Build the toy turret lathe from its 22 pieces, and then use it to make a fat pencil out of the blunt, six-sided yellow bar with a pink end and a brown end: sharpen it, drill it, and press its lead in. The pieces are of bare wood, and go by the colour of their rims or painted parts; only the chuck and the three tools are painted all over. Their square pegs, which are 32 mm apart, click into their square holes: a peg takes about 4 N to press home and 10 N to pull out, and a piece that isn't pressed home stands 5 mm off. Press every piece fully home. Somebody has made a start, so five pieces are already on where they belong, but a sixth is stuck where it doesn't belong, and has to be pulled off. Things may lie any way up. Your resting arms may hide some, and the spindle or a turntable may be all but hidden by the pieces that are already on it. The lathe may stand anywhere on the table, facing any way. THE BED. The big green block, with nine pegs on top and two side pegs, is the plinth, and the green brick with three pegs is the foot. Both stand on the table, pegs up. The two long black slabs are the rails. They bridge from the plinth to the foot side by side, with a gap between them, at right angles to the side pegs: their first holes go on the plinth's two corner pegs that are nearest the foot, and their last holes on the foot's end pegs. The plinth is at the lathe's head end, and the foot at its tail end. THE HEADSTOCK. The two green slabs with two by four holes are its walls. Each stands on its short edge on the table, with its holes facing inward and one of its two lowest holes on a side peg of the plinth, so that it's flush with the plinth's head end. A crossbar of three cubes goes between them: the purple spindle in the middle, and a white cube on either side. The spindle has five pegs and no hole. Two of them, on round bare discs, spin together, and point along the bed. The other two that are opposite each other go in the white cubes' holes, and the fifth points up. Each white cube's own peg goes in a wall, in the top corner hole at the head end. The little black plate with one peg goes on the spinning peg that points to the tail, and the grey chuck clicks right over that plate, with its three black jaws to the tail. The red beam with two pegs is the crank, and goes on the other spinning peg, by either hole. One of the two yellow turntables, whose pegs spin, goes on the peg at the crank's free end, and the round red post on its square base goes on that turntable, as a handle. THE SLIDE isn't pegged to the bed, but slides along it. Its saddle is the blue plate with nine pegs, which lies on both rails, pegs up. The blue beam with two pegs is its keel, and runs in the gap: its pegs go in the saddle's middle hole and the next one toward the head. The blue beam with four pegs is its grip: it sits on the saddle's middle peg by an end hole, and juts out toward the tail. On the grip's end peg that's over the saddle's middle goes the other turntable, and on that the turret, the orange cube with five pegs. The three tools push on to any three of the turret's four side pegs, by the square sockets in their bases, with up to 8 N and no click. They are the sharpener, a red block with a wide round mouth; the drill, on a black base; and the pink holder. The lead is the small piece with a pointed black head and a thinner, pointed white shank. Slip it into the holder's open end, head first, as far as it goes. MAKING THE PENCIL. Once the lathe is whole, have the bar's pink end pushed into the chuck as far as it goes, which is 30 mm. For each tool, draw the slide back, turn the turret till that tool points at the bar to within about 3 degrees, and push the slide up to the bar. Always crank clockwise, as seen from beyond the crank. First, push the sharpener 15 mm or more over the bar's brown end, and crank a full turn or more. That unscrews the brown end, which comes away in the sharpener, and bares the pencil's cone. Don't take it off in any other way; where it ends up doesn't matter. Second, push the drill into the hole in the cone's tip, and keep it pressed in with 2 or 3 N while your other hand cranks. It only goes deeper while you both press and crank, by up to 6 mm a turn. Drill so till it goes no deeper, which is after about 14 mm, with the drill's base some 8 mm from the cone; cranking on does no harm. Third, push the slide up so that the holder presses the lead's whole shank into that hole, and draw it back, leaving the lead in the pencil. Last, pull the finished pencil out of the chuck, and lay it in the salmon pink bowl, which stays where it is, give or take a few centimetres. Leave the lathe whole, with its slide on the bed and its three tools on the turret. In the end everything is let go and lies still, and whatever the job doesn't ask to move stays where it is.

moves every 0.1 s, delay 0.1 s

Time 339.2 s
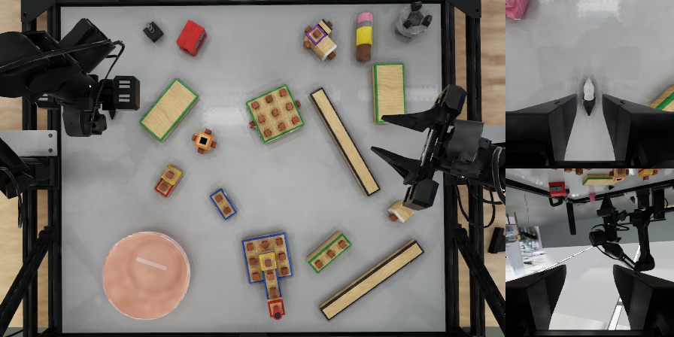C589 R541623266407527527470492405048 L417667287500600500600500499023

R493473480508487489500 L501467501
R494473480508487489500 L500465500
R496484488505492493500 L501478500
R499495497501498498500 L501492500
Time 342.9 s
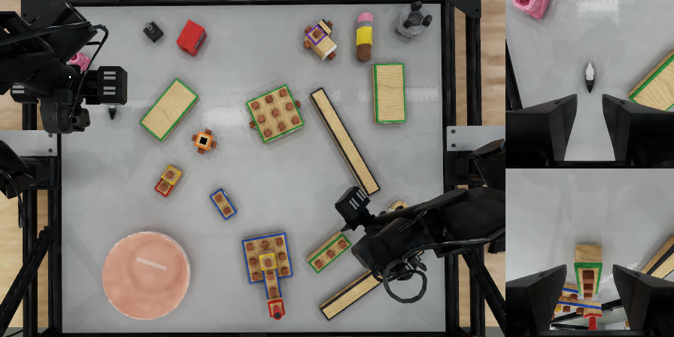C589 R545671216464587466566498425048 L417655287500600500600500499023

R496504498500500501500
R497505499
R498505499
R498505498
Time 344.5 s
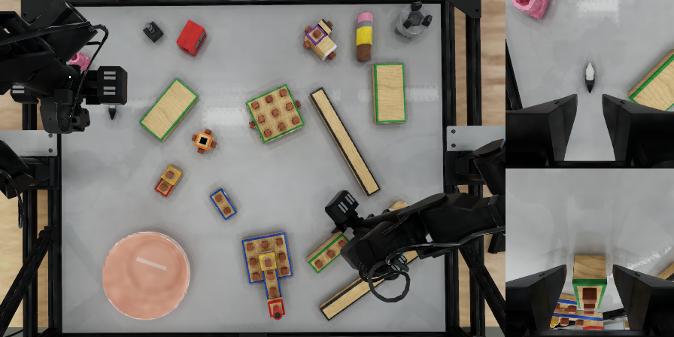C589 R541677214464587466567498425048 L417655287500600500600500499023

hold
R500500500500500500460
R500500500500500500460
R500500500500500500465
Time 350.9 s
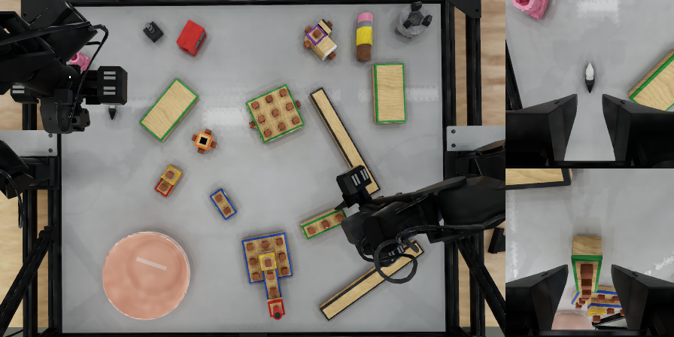C589 R540666226458588477544498410044 L417655287500600500600500499023

R508462473500499488500
R505476482500499492500
R502492495
hold
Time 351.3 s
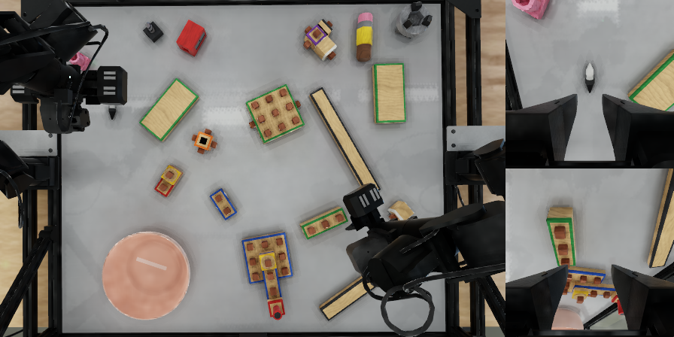C589 R542657219468592478545494411045 L417655287500600500600500499023

hold
hold
hold
R501502495500499499500
R504507484502497495500
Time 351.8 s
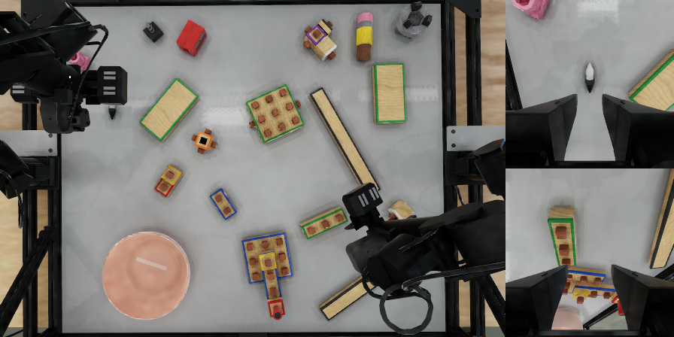C589 R542657219468592478545494411045 L417655287500600500600500499023

R509514471504495489500
R515520461507493485500
R522526457510492484500
R525528457511491485500
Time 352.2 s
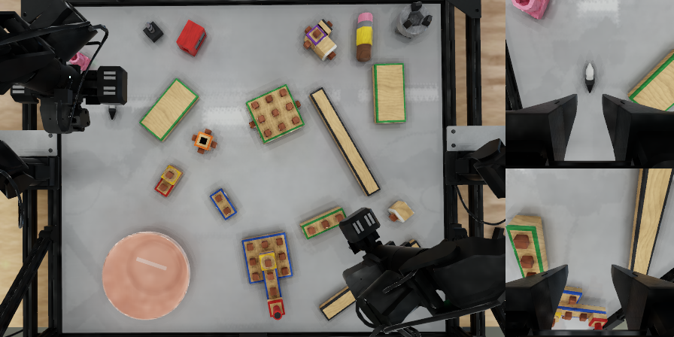C589 R548665205487598484553493415045 L417655287500600500600500499023

R527528462512492487500
R524524470511493490500
R517516482507496494500
R506506494503499498500
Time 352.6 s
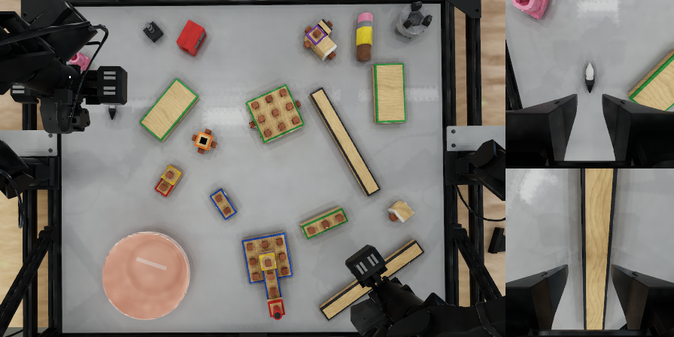C589 R559674193502600498560498420044 L417655287500600499600500499023

hold
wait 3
R500503500
R500504499
R500505500
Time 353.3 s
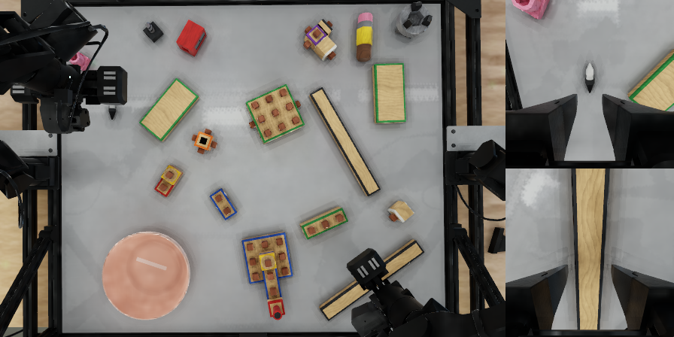C589 R559675193502600499560498420044 L417655287500600499600500499023

R500505500
R500503500
R500503500
R500504501
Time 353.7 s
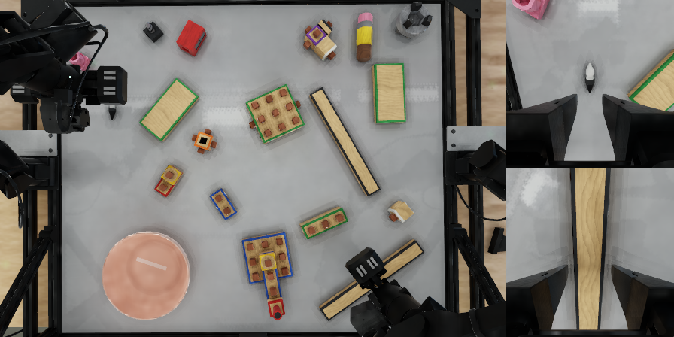C589 R559677193502600499560498420045 L417655287500600499600500499023

R500505501
R500505500
R500505500
R500505500
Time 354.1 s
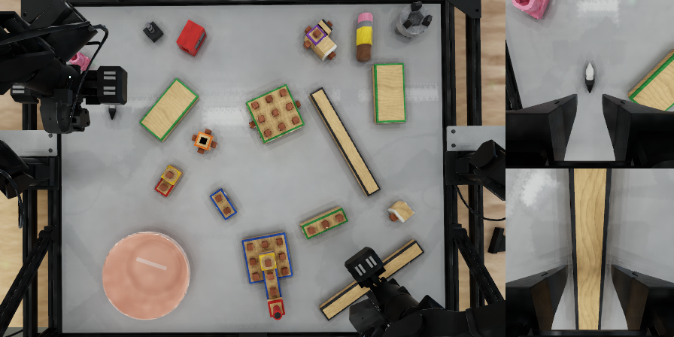C589 R559679193502600499560498420045 L417655287500600499600500499023

R501505500
R500504500
R500502501
R501502501
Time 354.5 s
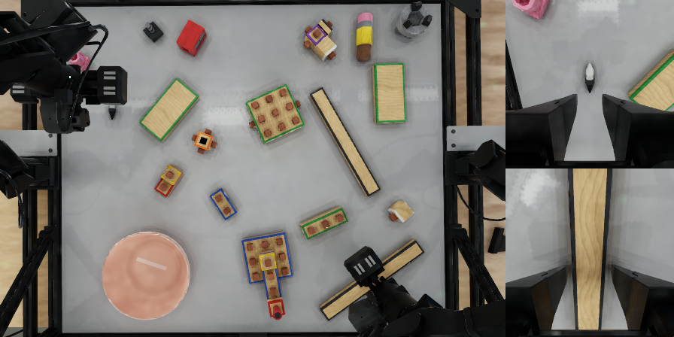C589 R559679193502600499560498420045 L417655287500600499600500499023

R501502501500500500460
R500502501500500500460
R500500500500500500467
R500500500500500500469
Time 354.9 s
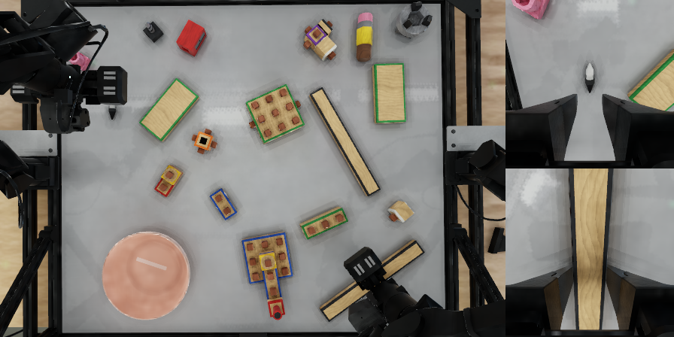C589 R558679193502600499560498420031 L417655287500600499600500499023

R501501501501500499469
R502502502501500499469
hold
R502502501
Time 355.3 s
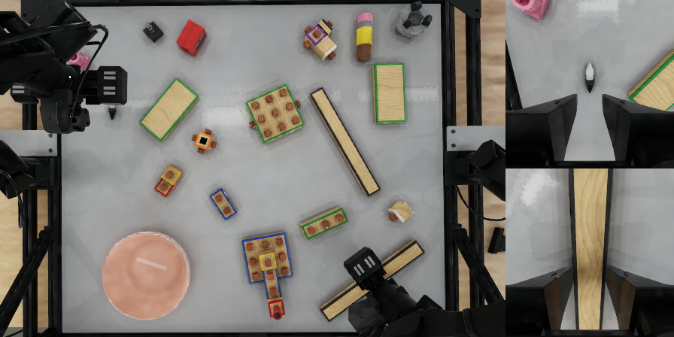C589 R558679193502600499560498420031 L417655287500600499600500499023

R502501502
R502501502
R502502501
R501502501
R501502501
R501501501
R502501501
R501501501
R501502501
R501502501
R501501501
R502501501
R501501501
R501491501
R501480501
R494471506500506500490
R485467510499513500490
R480468514499517500490
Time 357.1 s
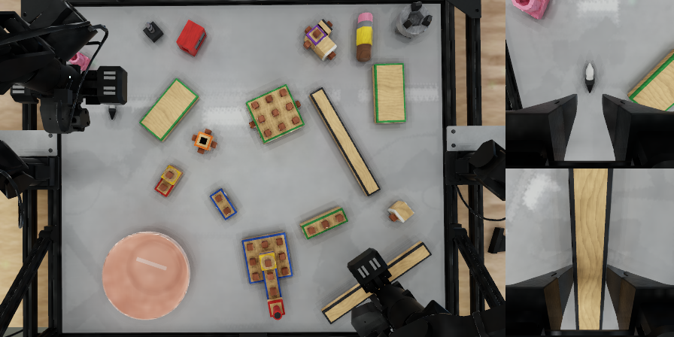C589 R556670195502600500553499415031 L417655287500600499600500499023

R481470516500518500490
R483472518500518500490
R484472520500519500490
R486472521500518500490
